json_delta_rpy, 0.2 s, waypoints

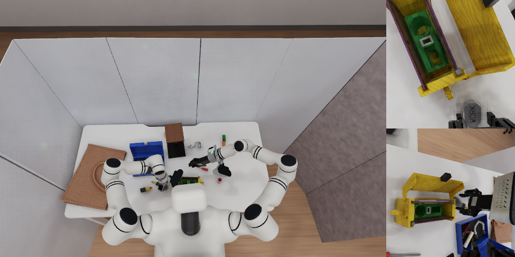R 325 -16 214, 0 71 -71, 0 71 71, 18. L 268 146 36, 0 0 -100, -91 41 0, 45. Camera -106 12 1395, 49 -3 -87, -3 -100 2

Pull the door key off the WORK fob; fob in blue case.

{"right": {"rotation": {"roll": 0.0, "pitch": -0.1, "yaw": 0.0}}, "left": {"position": {"x": -1.9, "y": -0.6, "z": -9.1}, "rotation": {"roll": -0.1, "pitch": 0.2, "yaw": 0.0}, "grip": 0.75}}
